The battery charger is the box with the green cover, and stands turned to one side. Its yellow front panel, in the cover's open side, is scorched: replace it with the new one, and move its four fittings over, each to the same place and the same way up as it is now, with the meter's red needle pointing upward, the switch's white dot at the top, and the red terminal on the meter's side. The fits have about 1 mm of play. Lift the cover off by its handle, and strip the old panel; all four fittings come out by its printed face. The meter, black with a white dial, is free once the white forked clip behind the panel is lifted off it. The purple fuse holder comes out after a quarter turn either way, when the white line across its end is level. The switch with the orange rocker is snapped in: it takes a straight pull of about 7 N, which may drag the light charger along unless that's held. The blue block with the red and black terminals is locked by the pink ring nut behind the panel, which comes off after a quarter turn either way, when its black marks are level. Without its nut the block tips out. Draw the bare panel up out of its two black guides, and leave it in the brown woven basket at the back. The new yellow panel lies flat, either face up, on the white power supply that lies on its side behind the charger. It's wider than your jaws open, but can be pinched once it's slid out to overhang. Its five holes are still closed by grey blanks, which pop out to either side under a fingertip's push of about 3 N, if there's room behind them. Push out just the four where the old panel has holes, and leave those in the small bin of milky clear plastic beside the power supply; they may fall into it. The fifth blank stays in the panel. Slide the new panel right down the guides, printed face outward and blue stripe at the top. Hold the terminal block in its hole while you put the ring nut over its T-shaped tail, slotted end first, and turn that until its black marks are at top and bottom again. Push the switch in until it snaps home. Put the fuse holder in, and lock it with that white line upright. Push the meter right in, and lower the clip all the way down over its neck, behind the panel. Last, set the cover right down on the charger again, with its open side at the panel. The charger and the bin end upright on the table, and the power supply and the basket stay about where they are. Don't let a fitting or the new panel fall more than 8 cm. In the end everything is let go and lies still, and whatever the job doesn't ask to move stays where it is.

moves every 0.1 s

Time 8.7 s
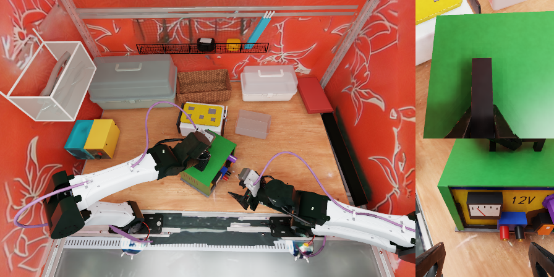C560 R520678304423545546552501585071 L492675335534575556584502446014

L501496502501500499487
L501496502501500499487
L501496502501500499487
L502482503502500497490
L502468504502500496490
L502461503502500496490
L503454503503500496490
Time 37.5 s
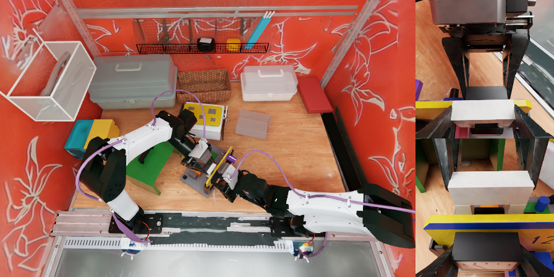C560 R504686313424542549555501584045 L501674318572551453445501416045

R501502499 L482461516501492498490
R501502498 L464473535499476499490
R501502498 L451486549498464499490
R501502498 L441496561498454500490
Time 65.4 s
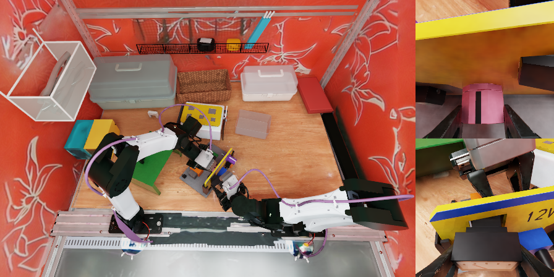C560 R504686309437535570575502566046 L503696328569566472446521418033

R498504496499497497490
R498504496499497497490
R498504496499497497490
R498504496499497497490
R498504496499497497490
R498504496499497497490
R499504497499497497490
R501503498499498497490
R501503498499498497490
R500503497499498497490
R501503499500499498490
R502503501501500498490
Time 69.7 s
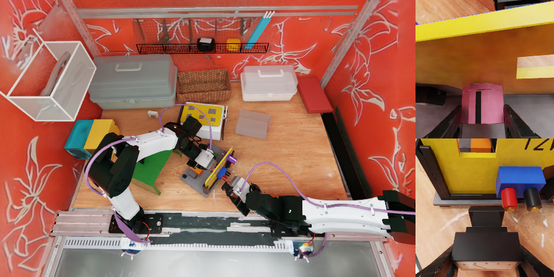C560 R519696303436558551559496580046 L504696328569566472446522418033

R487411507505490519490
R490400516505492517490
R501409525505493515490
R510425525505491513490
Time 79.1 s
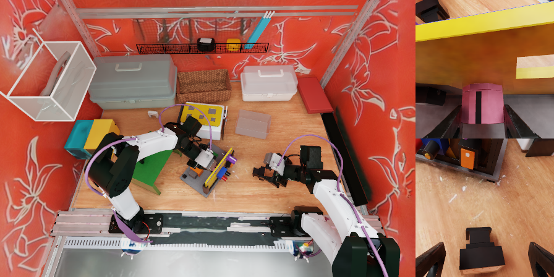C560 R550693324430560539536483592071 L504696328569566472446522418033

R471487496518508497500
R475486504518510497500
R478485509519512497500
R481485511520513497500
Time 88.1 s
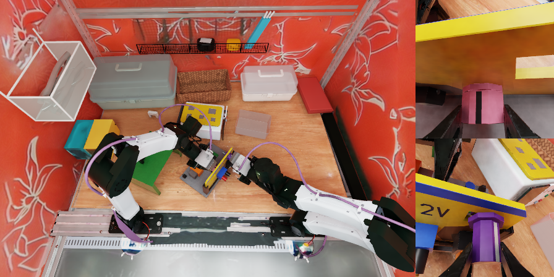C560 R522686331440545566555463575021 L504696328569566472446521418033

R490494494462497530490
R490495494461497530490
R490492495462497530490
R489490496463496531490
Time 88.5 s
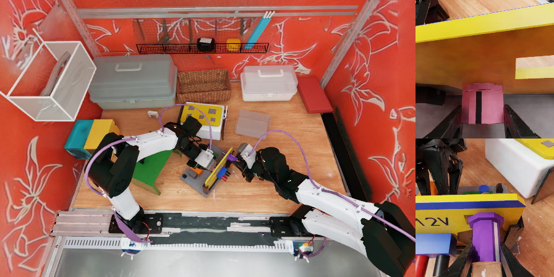C560 R522686331428548550560506580021 L504696328569566472446521418033

R490489495463495531490
R491490495462495530490
R492488496468494526490
R492487498473492521490
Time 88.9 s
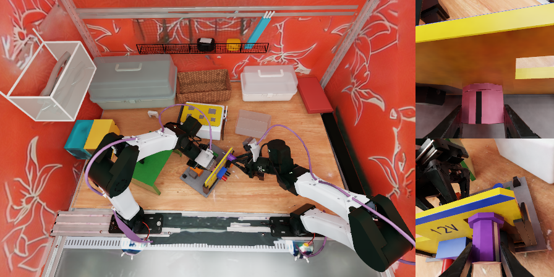C560 R522686331416542535553544573021 L504696328569566472446521418033

R494489497479491516490
R496490498483490512490
R497490498486489511490
R498490498487489510490
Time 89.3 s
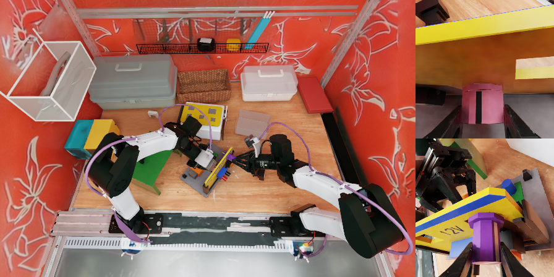C560 R522685331411538524543560567021 L504696328569566472446521418033

R498489498488488510490
R499489499488488510490
R499489499491490508490
R499490498495492507490
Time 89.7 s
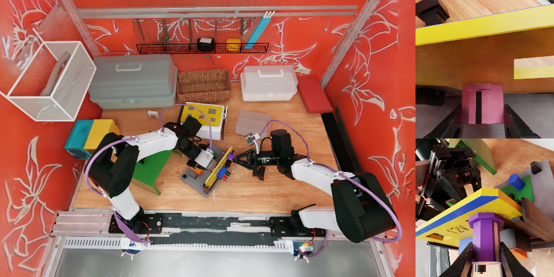C560 R522685332407535514535570562021 L504696328569566472446521418033

R498494496498495503490
R499499495499497502490
R499499495499497502490
R499499495499497502490
R499499495499497502490
R499499495499497502490
R499499495499497502490
R499499495499497502490
R499499496499497501490
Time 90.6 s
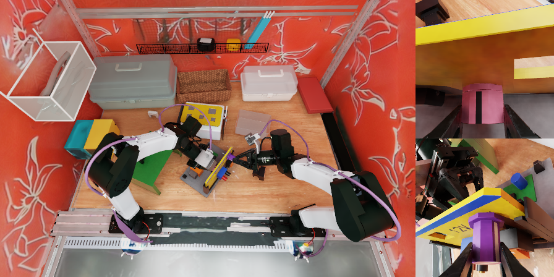C560 R522685331407534512534570563021 L504696328569566472446521418033

R499499497
R499499497
R500499498
hold
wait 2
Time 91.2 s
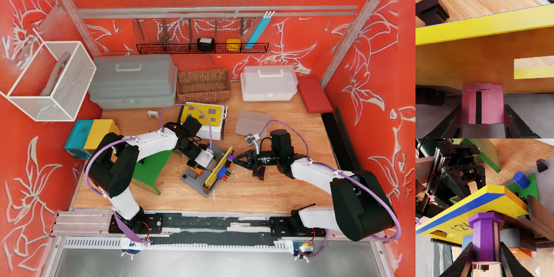C560 R522685330406533511532570563021 L504696328569566472446521418033

hold
hold
hold
hold
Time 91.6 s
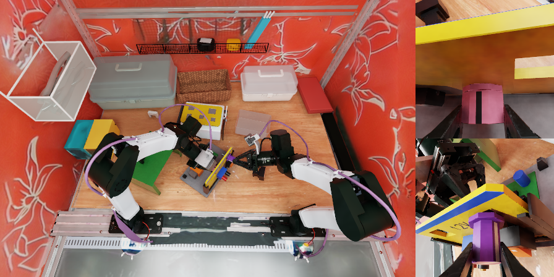C560 R522685330406534511532571563021 L504696328569566472446521418033

hold
R502497497499499501490
R504495495499499502490
R505495494
R505495494
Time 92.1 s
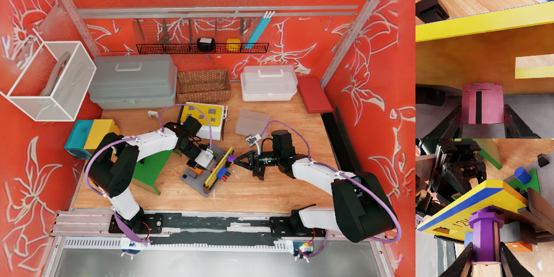C560 R523685329406533510532572561021 L504696328569566472446521418033

R503496495
R502497496
R500498499
R499500502503500500490
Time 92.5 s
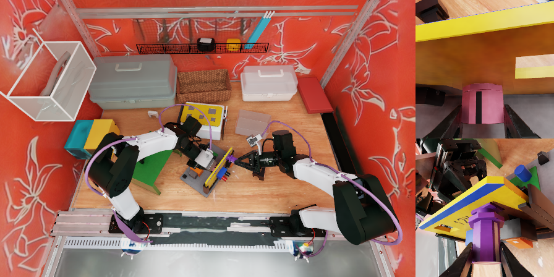C560 R524685329406533509532573561021 L504696328569566472446521418033

R499500502503500500490
hold
hold
hold
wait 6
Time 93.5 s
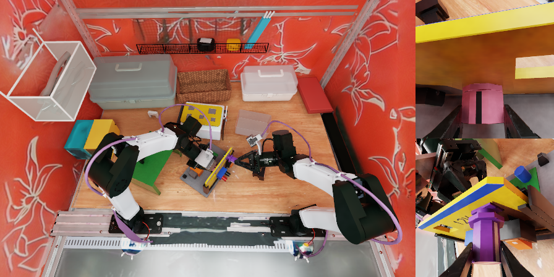C560 R524685329406533510532572562021 L504696328569566472446521418033

hold
hold
R505500500501504500490
R511499499501507499490
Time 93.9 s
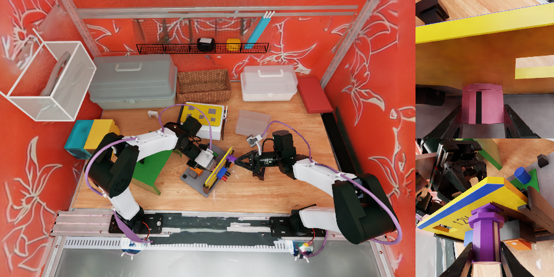C560 R524685329406533511532571563021 L504696328569566472446521418033

R514500494499509498490
R516501491496509498490
R516503490495509498490
R516504489494508498490
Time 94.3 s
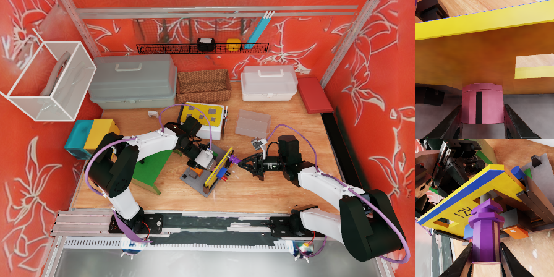C560 R527684326407533517536568563021 L504696328569566472446521418033

R515496488495505499490
R514489487496503500490
R522493496499502496490
R528497505505500492490
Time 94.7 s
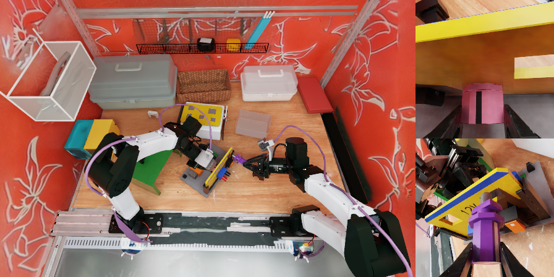C560 R532681326409533524540565565021 L504696328569566472446521418033

R542503521514499484490
R551505530523496477490
R558508527527491475490
R560509520528487473490
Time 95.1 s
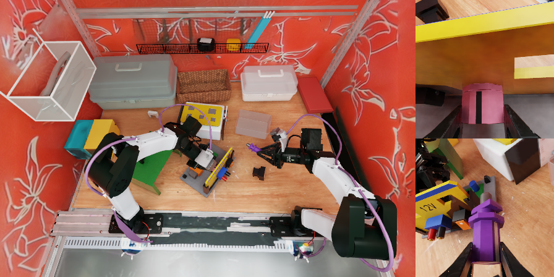C560 R549681339416543535551539577021 L504696328569566472446521418033

R561517510527484474490
R560523504527482475490
R539540493518484482490
R518552486510487489490
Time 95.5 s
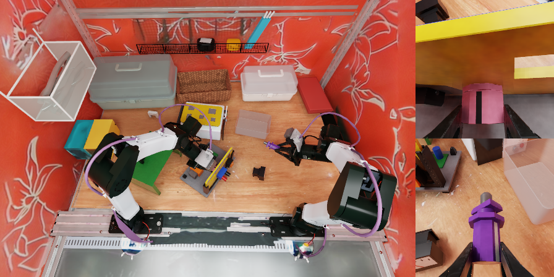C560 R567690344423551539548505588021 L504696328569566472446521418033

R501549484503490495490
R497544485499494498490
R498533491498497499490
R499527493
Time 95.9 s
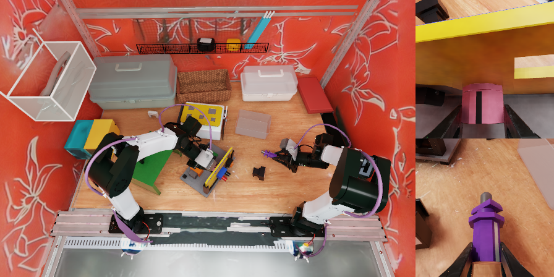C560 R567702342423552536541499591021 L504696328569566472446521418033

R498524492496500500490
R498523491495500501490
R498516491494501501490
R498510491494501502490
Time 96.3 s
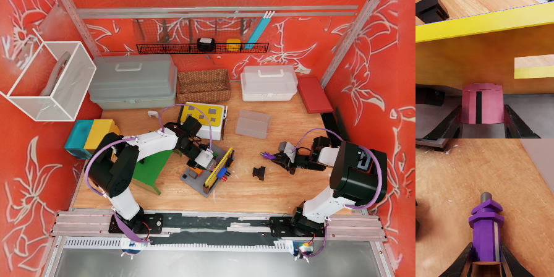C560 R567707343423552537541496591021 L504696328569566472446521418033

R496503489493500503490
R493501487492500505490
R493501486491500505490
R493501486490500505490
R493501487490500505490
R494501487490500505490
R494501487490500505490
R494501487491500505490
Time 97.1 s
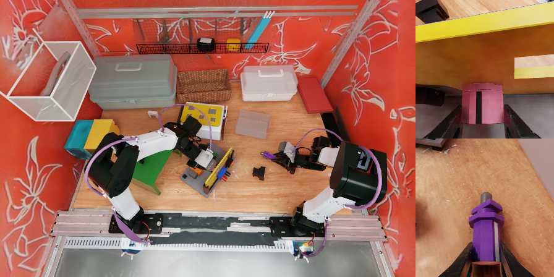C560 R567707343423552537540495591022 L504696328569566472446521418033

R494501487491500505490
R494501487490500505490
R494501487490500505490
R494501487490500505490
R494501487490501505490
R494501487490501505490
R494501487490501505490
R494501487490501505537
R494501487490501505537
R494501487490500505532
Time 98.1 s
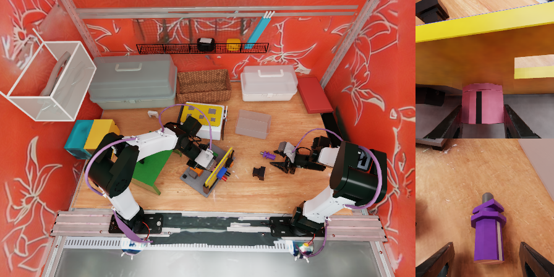C560 R567707343423552537540494591056 L504696328569566472446521418033

R494501488491501505500
R495501488491501505500
R495501489491500504500
R495501488491501505500
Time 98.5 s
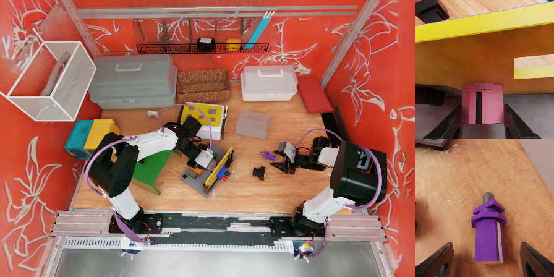C560 R567707343423552537540495591057 L504696328569566472446521418033

R497487488491500505500
R500473487492500504500
R501454488492500504500
R504437492495501503500
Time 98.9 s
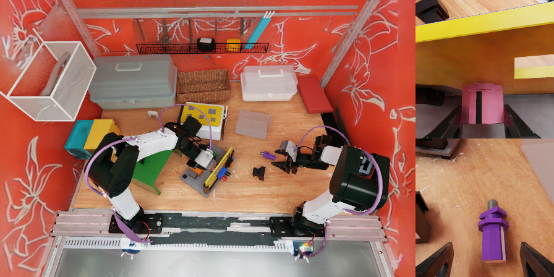C560 R568701342423552536540497592057 L504696328569566472446521418033

R481451487491500497500
R457473478486498491500
R438497473484501489500
R437514474484508488500
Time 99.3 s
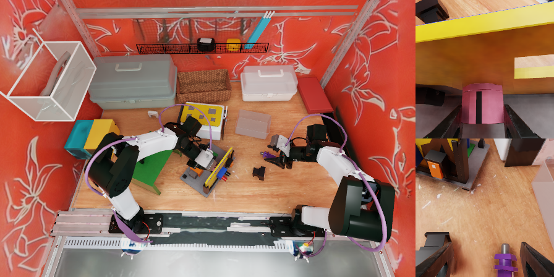C560 R553689337424559529530492595057 L504696328569566472446521418033

R447517481489518494500
R451508491496524499500
R453494494500528510500
R453482495503529519500
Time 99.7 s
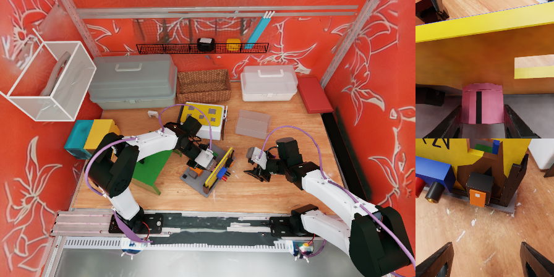C560 R533693327427561532536494593057 L504696328569566472446521418033

R468489501502527521500
R482499508500524519500
R497502516499520513500
R502498517499515508500
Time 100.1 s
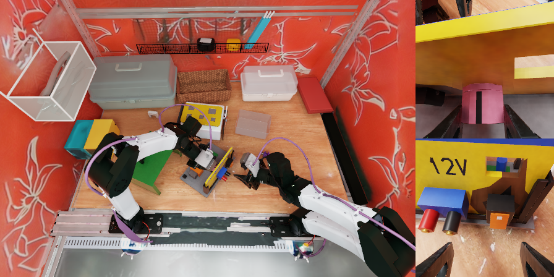C560 R526694325425550543550500587057 L504696328569566472446521418033

R502492514501511505500
R502493510501508503500
R503498507500506502500
R503499505499505501500
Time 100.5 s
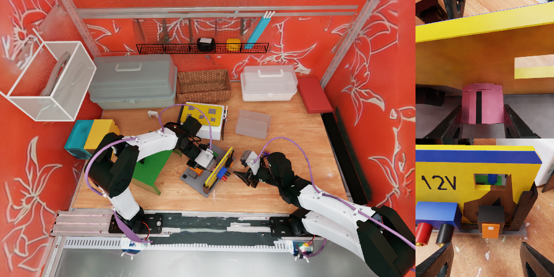C560 R526692327425546547553500585057 L504696328569566472446521418033

R503501505499505500500
R503502503498504500500
R504502504498505500500
R504502504498505500500
R504502503498504500500
R504502504499504500500
R504502503499504500500
R503502503499504500500
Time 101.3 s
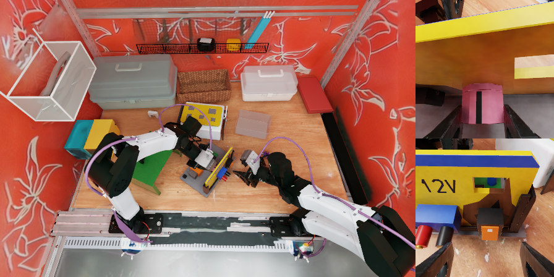C560 R526692327425546547553500585057 L504696328569566472446521418033

R503503502498504499500
R504503503498504499500
R502506505498506499500
R499510508499508499500
R494506512500508500500
R492500516502508501500
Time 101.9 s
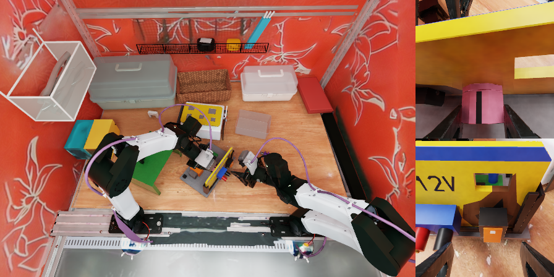C560 R524694327426547547554501584057 L504696328569566472446521418033

R493496518502508502500
R492494519503507503500
R491494519502506503500
R489493520503506503500
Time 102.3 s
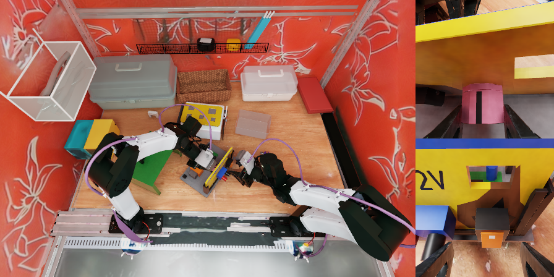C560 R522697329427549548556501583057 L504696328569566472446521418033

R488491520503505504500
R486489520504505504500
R489488517504504504500
R492487515503504504500
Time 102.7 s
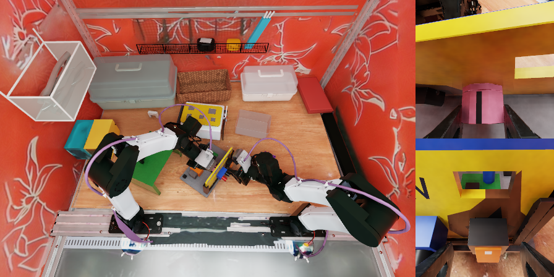C560 R520699332428548549557500582057 L504696328569566472446521418033

R495490509502503503500
R497493504501501502500
R497493504
R497494504
R497493504
R497493504
R497493504
R497494504
R497493504
R497494504
R497494504
R497494504
R497494504
R497494504
R497494504
R496491507502503503500
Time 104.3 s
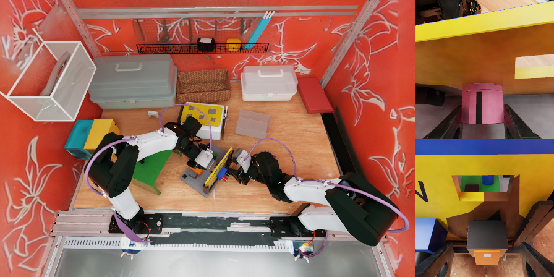C560 R519698332427547550557500582057 L504696328569566472446521418033

R494488509503504504500
R495490509502504503500
R496491507502503503500
R498494503501501502500
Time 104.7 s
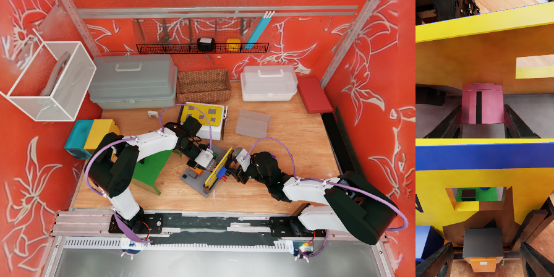C560 R519698333428546552559500581057 L504696328569566472446521418032

R499498499501499501500
R499498498
R499498498
R499498498
R499498498
R499498498
R499498498
R499499498
R499499498
R499499498
R499499498
R499499498
R499499498
R499499498
R499499498501499500460
R499499498501499500460
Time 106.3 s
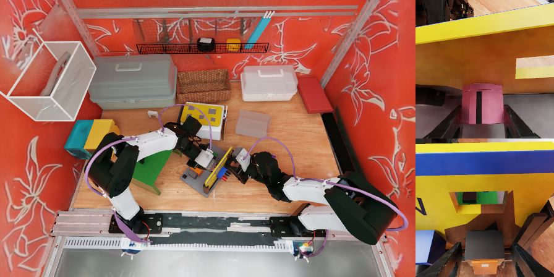C560 R518697333427545552558500581034 L504696328569566472446521418032

R500500499500499500460
R502503499499500499474
R502503499499500499474
R502503499499500499474
R506510495496501496490 L495505506501497503490
R510517491494502493490 L490509512503494507490
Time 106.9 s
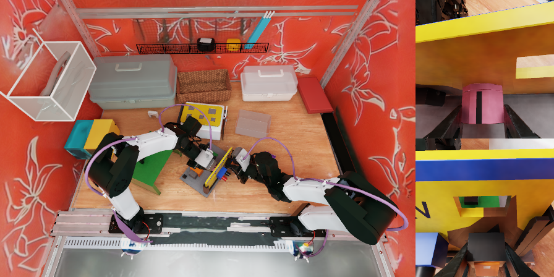C560 R518696333427545552558500582026 L504696328569566472446521418032

R516523487492504491490 L486513516504491510490
R521529484490507489490 L483516519504490513490
R524529482490506490490 L483515518504490512490
R527529481490505490490 L483515519505491512490
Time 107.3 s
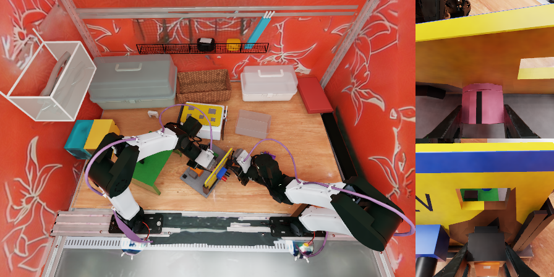C560 R520697331429546553560500580026 L504696328569567472447520418032

R526524482492504492490 L486512516504493510490
R524520484493503494490 L489510513504494508490
R521516485495502496490 L494506508503497504490
R520511488496501497490 L498503503502499501490
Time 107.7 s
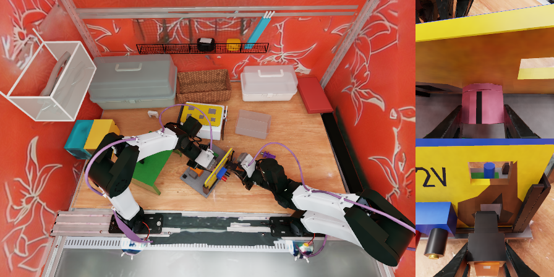C560 R523696327429546553560500580026 L504696328569567472447520418032

R520508491497502498490 L500501501501500500490
R520508492498502497490 L502499499501502498490
R519512491497502496490 L502499499
R518517491496502495490
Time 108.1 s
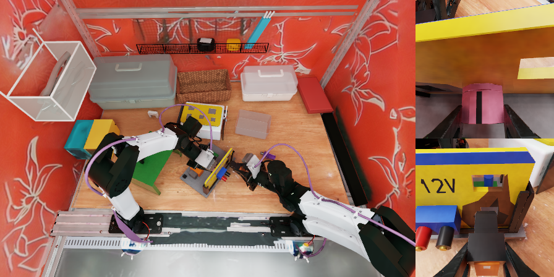C560 R526692325426540555560500580026 L504696328569567472447520418032

R516520493495502493490
R514522495494502493490
R512522496494502492490
R512521498495503493490
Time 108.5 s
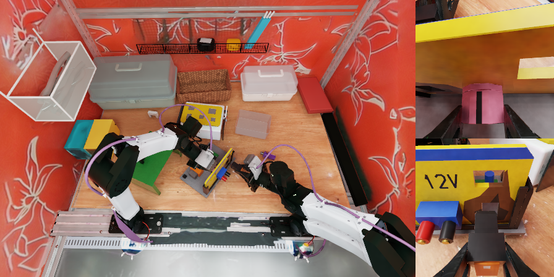C560 R527692324426540554559500581026 L504696328569567472446521418032

R511520498495503493490
R511519498496503494490
R511519498496503494490
R511519498496503494490
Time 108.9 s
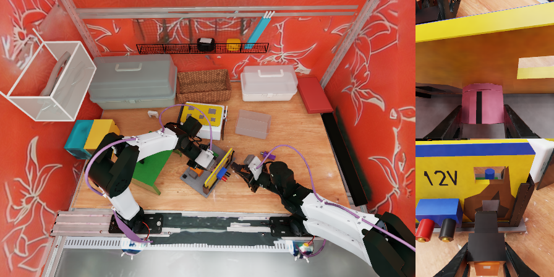C560 R527693324426541554559501581026 L504696328569567472446521419032

R510518499496503494490
R510517499496503494490
R509516500496503494490
R509515500496503494490
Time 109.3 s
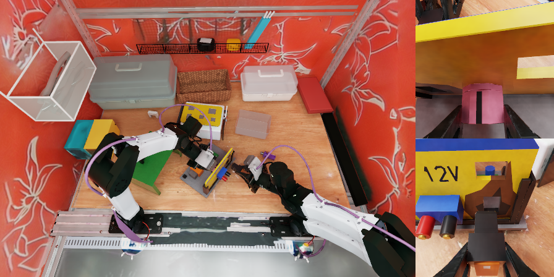C560 R527694324427542553559501581026 L504696328569566472446522419032

R509514500497503495490
R509513501497503495490
R509512501497503495490
R508513501497503495490
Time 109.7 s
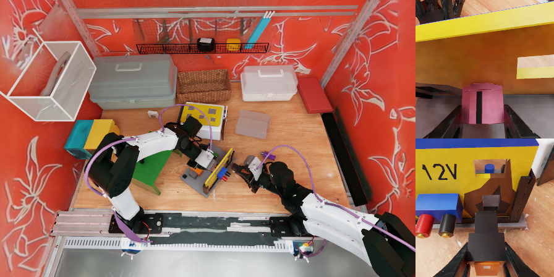C560 R527694324427543553559501581026 L504696328569566472446522419032

R508512500497503495490
R508512501497503495490
R508512501497502495490
R507511501498502496490
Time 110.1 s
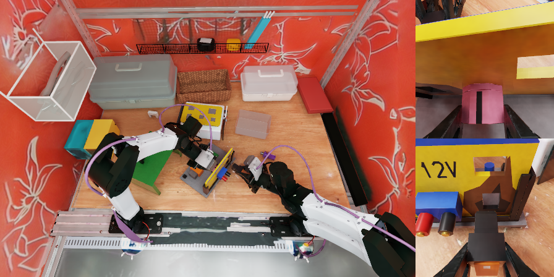C560 R528695324427543553559501580026 L504696328569566472446522419032

R507511501498502496490
R506511500498502496490
R506511500498502496490
R506511500497502496490
R506511500498502496490
R506511500498502496490
R506511500498502496490
R506511500497502496490
R506511500497502496490
R506510500498502496490
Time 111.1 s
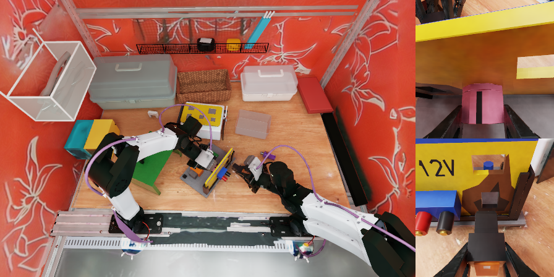C560 R528695324427544553559501580026 L504696328570566472446522419032

R506509500498502496490
R506509500498502496490
R506509500498502496490
R506509500498502497490
R506509500498502497490
R506509500498502497490
R506508500498502497490
R506508501498502497490
R506508501498502497490
R505508501498502497490
R505508500498502497490
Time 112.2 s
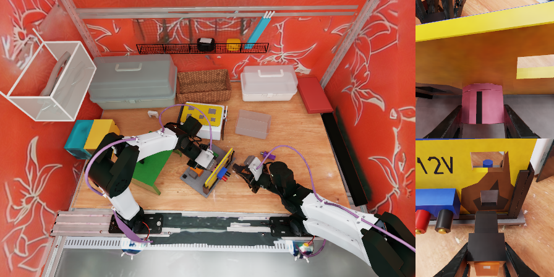C560 R528695324428544553560501580026 L504696328570566472446522419032

R505508500498502497490
R506498501498501496490 L498501497492501506490
R507489503497500494490 L497502495483502511490
R508470503497499494490 L498501496477503517490
R506452504498498495490 L497499497474503520490
